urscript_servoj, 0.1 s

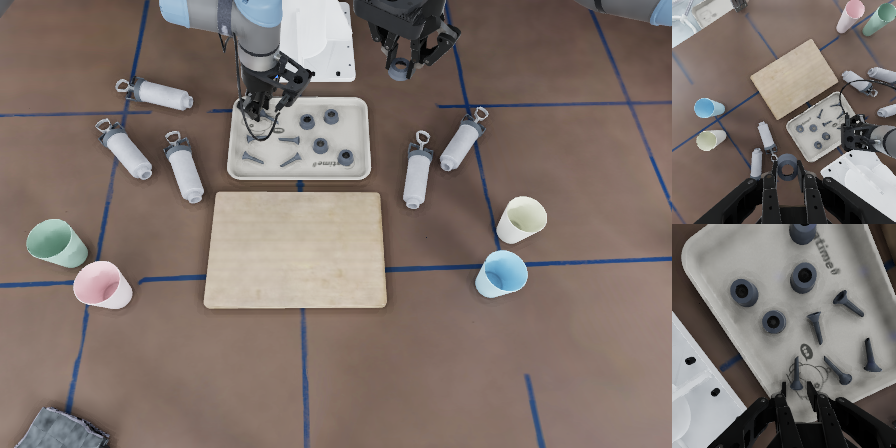R joints 11 -56 101 -98 100 23, 218 -91 19, -8 -13 -99, 84 -54 0, 36. L joints -38 -132 -124 -53 -115 -27, 379 159 315, 0 1 -100, -58 -82 -1, 32. Camera 861 11 809, -41 6 -91, 6 100 4
servoj([0.2001, -0.9820, 1.7592, -1.7185, 1.7511, 0.4087]) # right
rq_move(150) # right
servoj([-0.6683, -2.3064, -2.1703, -0.9287, -2.0094, -0.4696]) # left
rq_move(161) # left

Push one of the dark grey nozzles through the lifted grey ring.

servoj([0.2001, -0.9816, 1.7585, -1.7185, 1.7512, 0.4103]) # right
rq_move(162) # right
rq_move(255) # left
